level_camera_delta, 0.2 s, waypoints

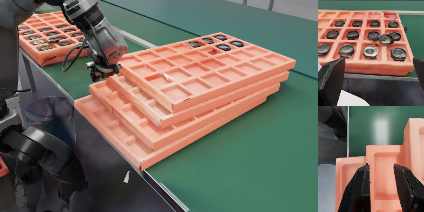R -170 369 733, -37 76 54, 81 -3 59, 26. L -566 297 1012, 70 27 67, 69 1 -72, 80. Camera 460, 1 53 84, 100 -1 0

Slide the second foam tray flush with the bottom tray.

R492508493498499503501 L500500500
